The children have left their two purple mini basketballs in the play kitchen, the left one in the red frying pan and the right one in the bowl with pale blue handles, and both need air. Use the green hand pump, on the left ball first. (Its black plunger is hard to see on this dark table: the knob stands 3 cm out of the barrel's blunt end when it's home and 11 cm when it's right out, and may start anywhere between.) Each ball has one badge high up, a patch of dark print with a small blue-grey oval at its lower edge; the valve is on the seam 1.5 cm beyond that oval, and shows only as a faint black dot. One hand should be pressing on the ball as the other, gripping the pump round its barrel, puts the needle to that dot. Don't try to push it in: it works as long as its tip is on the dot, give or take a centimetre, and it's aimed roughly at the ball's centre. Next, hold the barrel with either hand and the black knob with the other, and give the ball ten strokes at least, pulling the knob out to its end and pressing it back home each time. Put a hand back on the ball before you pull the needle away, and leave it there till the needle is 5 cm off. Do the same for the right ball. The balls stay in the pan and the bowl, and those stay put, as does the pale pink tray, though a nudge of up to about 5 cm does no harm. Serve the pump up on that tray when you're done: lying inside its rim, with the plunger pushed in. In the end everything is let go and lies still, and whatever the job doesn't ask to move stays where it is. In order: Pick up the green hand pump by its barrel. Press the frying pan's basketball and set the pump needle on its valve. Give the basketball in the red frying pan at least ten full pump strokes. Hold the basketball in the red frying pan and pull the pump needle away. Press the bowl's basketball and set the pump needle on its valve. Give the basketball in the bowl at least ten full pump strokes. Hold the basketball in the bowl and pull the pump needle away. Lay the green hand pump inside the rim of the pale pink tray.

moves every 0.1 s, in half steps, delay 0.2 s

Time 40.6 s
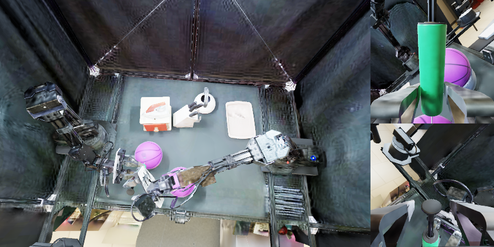C567 R453689266413546484543557430051 L462717289598509481520436574024

hold
hold
hold
hold
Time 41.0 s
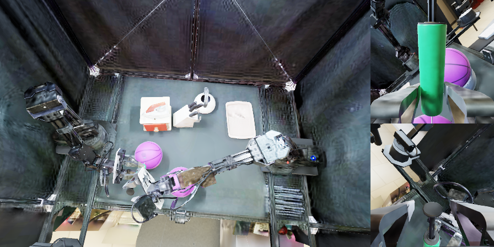C567 R453689265413546483543557430051 L462717289598509481520436574024

R496504504 L500500498
R492508507 L500498498
R493510509
R494504506502500500460
R497500508502500500460
R497498510502500500463
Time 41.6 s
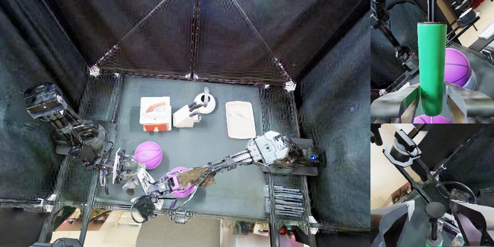C567 R452690265413546483543556429038 L461717289598509481521436574024

R499500508502500500476
R498500506502500500476
R498500506502500500476
R498500506
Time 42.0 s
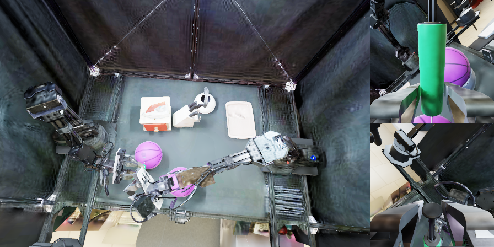C567 R452690265413546483543556429025 L461717289598510481521435573024

R498502506
R498500504
hold
R497478482
R495456462
R497436448
R501444458
